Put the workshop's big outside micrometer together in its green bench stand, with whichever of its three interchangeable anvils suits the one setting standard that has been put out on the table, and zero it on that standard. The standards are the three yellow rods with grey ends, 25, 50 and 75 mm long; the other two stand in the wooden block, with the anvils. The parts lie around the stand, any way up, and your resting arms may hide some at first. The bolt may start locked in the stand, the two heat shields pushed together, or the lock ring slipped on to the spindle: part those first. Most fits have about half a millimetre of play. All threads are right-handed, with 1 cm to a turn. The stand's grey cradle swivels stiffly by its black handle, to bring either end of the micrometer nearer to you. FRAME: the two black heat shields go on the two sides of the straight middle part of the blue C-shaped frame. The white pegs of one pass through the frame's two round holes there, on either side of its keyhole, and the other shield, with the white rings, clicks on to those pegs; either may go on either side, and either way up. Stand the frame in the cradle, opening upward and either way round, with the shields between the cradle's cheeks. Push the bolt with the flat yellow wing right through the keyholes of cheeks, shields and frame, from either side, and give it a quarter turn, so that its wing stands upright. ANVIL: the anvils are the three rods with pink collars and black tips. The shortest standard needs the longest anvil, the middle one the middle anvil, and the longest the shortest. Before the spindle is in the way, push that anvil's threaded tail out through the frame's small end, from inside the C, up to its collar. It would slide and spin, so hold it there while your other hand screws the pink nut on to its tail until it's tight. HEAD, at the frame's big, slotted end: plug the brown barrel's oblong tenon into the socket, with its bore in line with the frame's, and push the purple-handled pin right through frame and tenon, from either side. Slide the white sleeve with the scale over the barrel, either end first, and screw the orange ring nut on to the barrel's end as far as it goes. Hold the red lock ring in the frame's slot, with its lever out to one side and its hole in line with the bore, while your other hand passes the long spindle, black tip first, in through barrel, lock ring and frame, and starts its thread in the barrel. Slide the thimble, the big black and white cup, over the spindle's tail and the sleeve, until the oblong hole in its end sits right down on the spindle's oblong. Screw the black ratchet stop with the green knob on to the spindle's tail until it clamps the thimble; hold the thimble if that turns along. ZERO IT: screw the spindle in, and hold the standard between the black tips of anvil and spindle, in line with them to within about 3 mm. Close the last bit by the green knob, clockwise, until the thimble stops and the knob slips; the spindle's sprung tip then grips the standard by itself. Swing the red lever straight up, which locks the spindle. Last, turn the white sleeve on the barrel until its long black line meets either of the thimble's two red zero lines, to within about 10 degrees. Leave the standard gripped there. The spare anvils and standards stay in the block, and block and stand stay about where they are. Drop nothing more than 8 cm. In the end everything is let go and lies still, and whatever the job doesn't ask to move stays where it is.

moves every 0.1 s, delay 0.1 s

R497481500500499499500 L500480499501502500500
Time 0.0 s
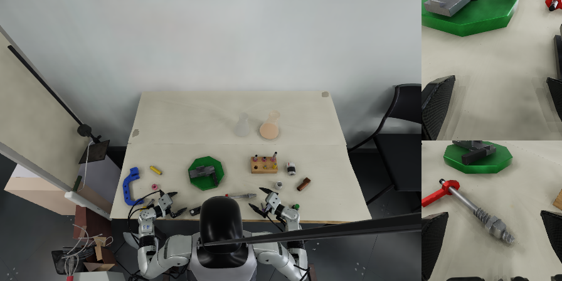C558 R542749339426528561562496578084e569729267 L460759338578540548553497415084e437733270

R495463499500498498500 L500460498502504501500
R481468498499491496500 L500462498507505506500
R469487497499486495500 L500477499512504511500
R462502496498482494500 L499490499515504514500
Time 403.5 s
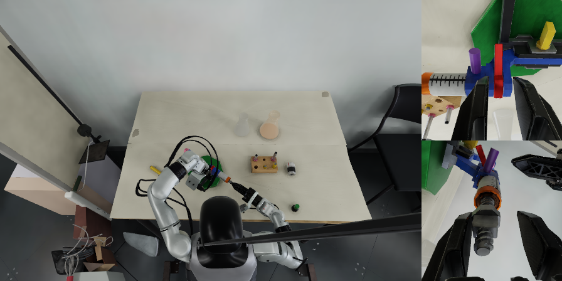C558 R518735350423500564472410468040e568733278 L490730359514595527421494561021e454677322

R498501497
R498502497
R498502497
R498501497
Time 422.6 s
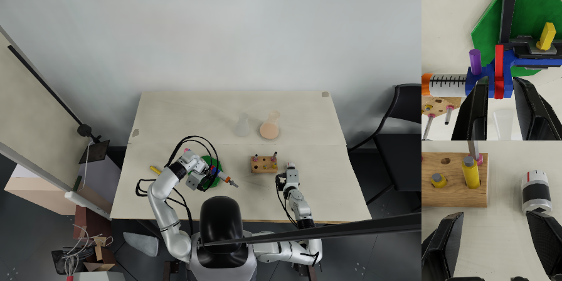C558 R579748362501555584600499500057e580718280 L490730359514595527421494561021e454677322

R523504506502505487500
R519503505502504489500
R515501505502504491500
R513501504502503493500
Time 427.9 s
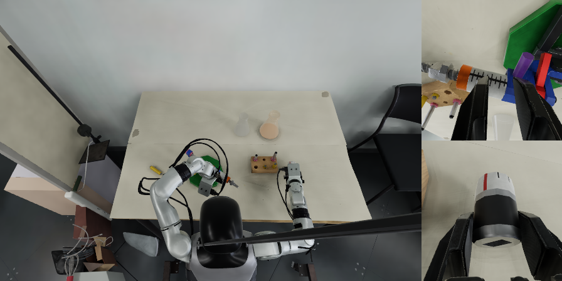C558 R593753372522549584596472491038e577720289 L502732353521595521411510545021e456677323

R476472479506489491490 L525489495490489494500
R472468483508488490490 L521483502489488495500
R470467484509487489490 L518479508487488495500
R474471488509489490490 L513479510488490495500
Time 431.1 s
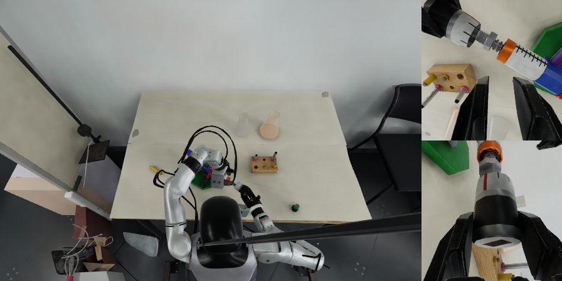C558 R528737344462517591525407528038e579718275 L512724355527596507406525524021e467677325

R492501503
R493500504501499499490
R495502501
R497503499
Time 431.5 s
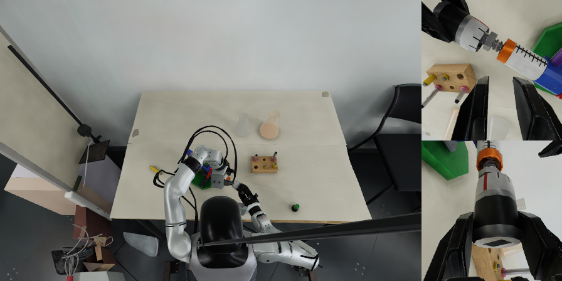C558 R526737346461516591525407527038e577722276 L512724355527596507406525524021e467677325

R498502498
R498501498
R498500498
R498500498
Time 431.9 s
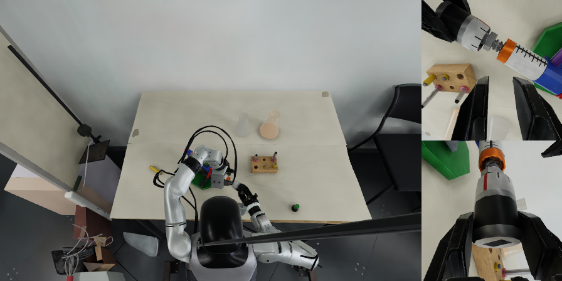C558 R526737346461517591525407528038e577722276 L512724355527596507406525524021e467677325

R498500499
hold
hold
hold
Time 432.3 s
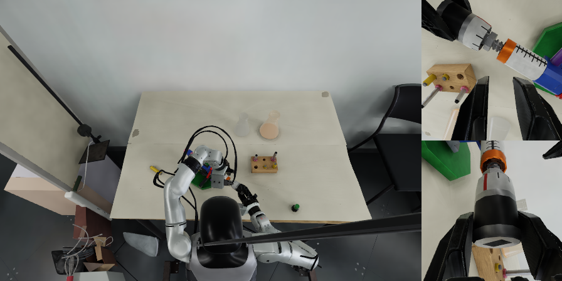C558 R525738346461517591525407528038e577722276 L512724355527596507406525524021e467677325

hold
R497500502
R495501504501499500490
R494501505
R495503505
R494502506
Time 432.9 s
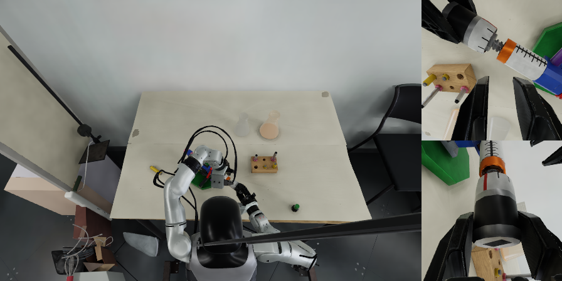C558 R523737347460516590525407527038e576724277 L512724355527596507406525524021e467677325

R495502506
R497502504
R499502502
R501502502e497504497
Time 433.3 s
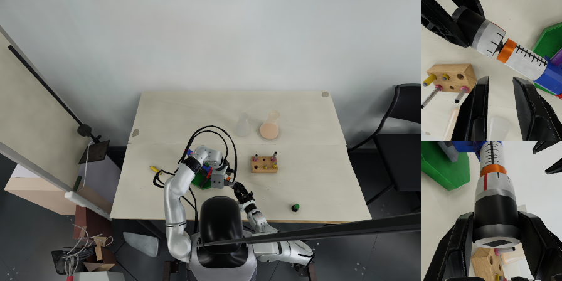C558 R521737348460516590525407527038e574726279 L512724355527596507406525524021e467677325

R501501502e497503497
R501500502
hold
hold
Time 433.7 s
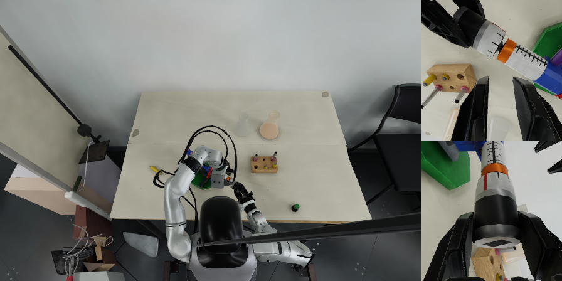C558 R521738348460516590525407528038e574727279 L512724355527596507406525524021e467677325

hold
hold
hold
R501499501
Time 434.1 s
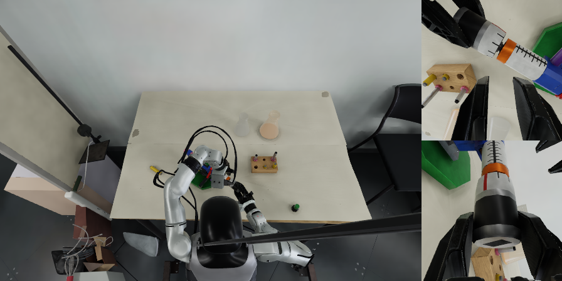C558 R521738348460516590524407527038e574727279 L512724355527596507406525524021e467677325

hold
hold
hold
R498500502
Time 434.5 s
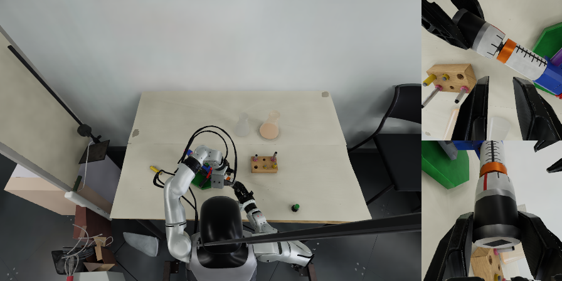C558 R522737349460516590524407527038e574727279 L512724355527596507406525524021e467677325

R497500503
R496501504
R496502504
R495501504
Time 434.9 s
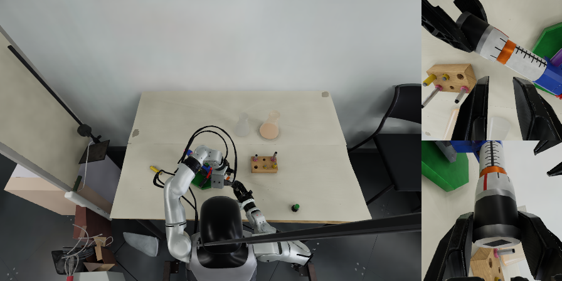C558 R520737350460516590525407527038e573728280 L512724355527596507406525524021e467677325

R495501504
R497501502
hold
hold
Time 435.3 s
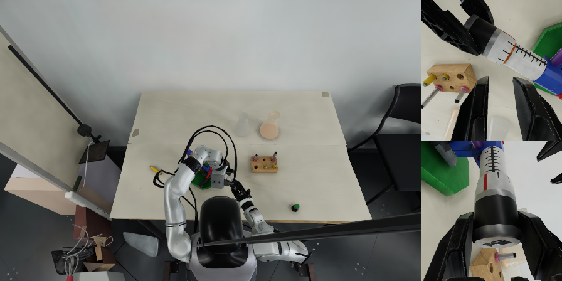C558 R519737351460516590525407528038e571730282 L512724355527596507406525524021e467677325

hold
hold
R501500501498500500490
R501500501497500500490
R500500501497500501490
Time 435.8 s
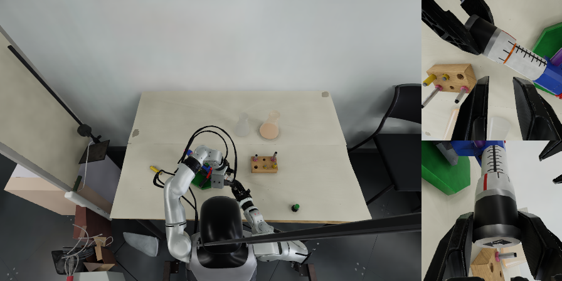C558 R519738351460517590524407528038e571730282 L512724355527596507406525524021e467677325

hold
R499500501
R497500502
R497500502
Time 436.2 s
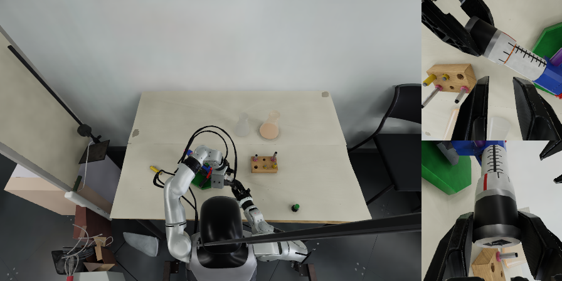C558 R519738351460518590524408530038e571730283 L512724355527596507406525524021e467677325

R497501501
R499501501
R499500501e495505497
Re496504496
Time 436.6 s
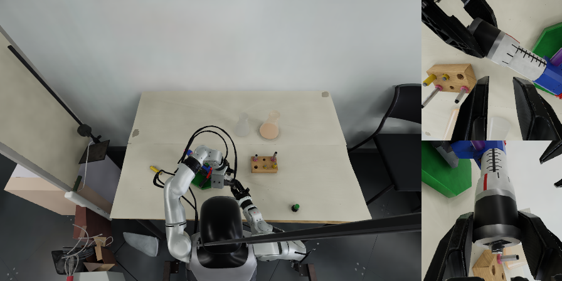C558 R518738352460519590525408531038e570731283 L512724355527596507406525524021e467677325

hold
hold
hold
hold
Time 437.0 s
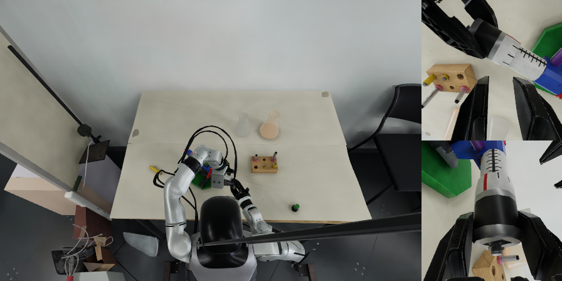C558 R518737352460519590525408531038e570732283 L512724355527596507406525524021e467677325

R499500501505500495490
R499500501510500491490
R497500501503500498490
R496501501492500506490
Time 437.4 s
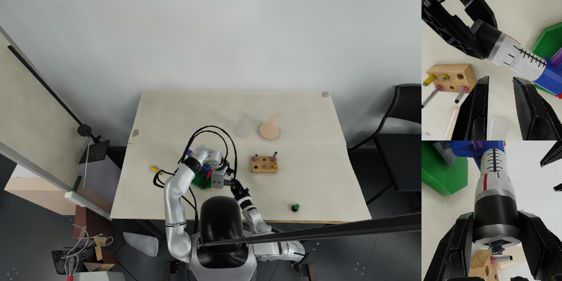C558 R518737352461515591520405525038e569732283 L512724355527596507406525524021e467677325

R496501502486500512490
R497501502485500513490
R497500502496500504490
R496499502506500495490
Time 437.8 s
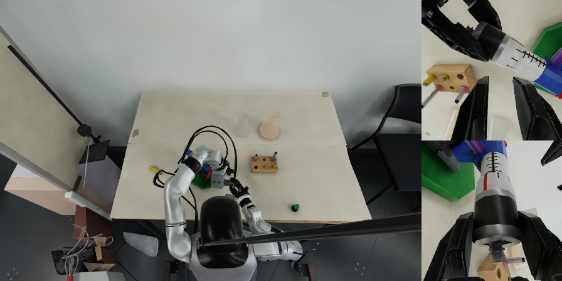C558 R517738353459523588529411536038e568733284 L512724355527596507406525524021e467677325

R497499502508500494490
R498500501504500497490
hold
hold
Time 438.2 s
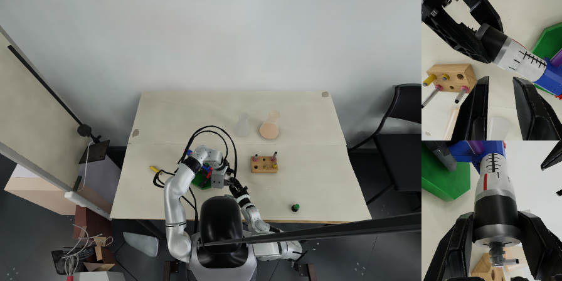C558 R516737354460519590525408530038e568733285 L512724355527596507406525524021e467677325

hold
R499500500
R500500500
R500500500500500500514
R500500500500500500514
R500500500500500500511
hold
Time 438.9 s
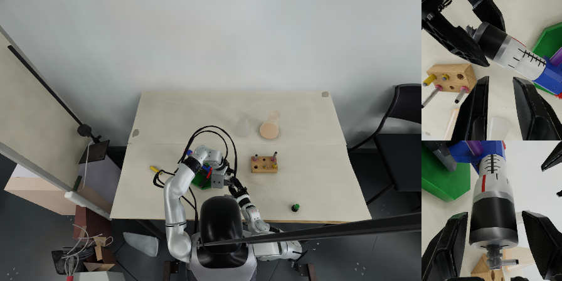C558 R516737354460519590525408530049e568733285 L512724355527596507406525524021e467677325

hold
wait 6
R504498490
R507497481
R508495481
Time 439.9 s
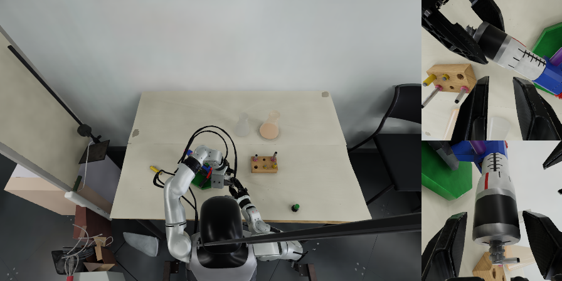C558 R517738352460520590525408531050e569732283 L512724355527596507406525524021e467677325

R507493486
R508495491500501500500
R510497494498502501500
R518502495495504501500
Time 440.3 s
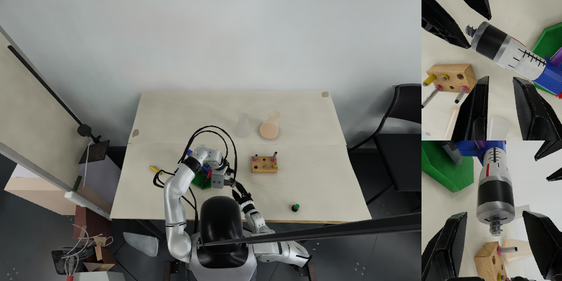C558 R520737347461520590524408531050e572729277 L512724355527596507406525524021e467677325

R525506494491505501500e507488480
R532506494489506501500e508484478
R536504495487507501500
R529502497490506500500
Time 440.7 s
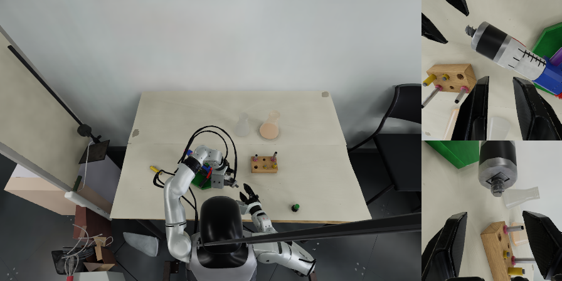C558 R530739345468531590526412540050e575725272 L512724355527596507406525524021e467677325

R530501498488507501500
R535503498485509501500
R538502498482511500500
R536500500482511500500
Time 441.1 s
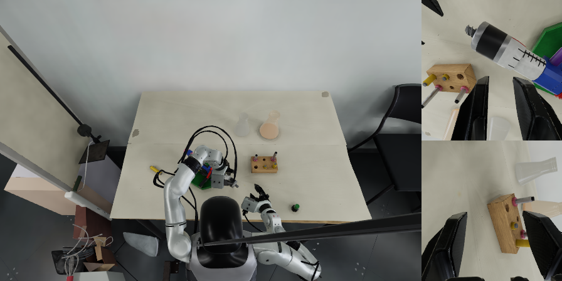C558 R542741344476546586530420552050e577720269 L512724355527596507406525524021e467677325

R534498501482512499500
R533498501480512498500
R530499500479512500500
R529501499479513501500
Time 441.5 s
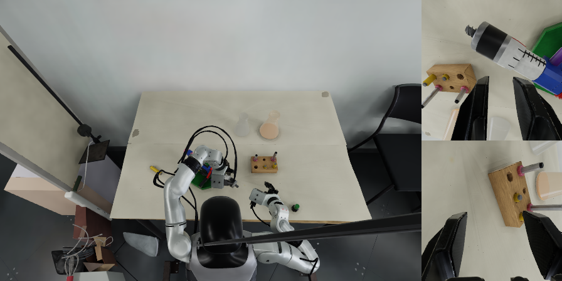C558 R552739346487563576535431563050e578720275 L512724355527596507406525524021e467677325

R528502498479514501500
R526502498479515500500
R524503496479515500500
R523505495478515501500
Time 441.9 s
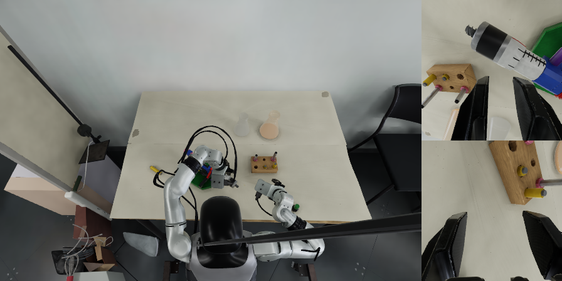C558 R560738347497579561543446572050e582713286 L512724355527596507406525524021e467677325

R523506492478514501500
R523506492478514501500
R523508488479514501500
R524508487479514501500
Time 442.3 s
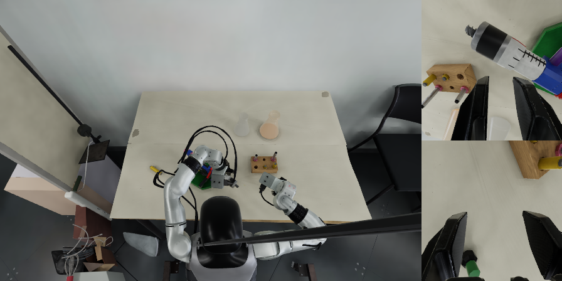C558 R566739345505591540552463577050e582704293 L512724355527596507406525524021e467677325

R525511483479514501500
R526512481480514500500
R527516477481513500500e500483500
R527515477483512500500e500484499
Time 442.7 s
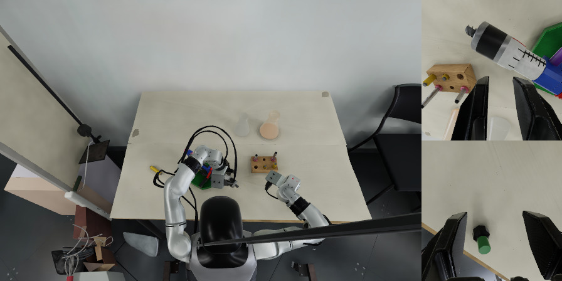C558 R575743340511598516563481575050e582699296 L512724355527596507406525524021e467677325

R520512482487510501500
R516511486491508501500
R515508488494506500500
R514506489495506500500
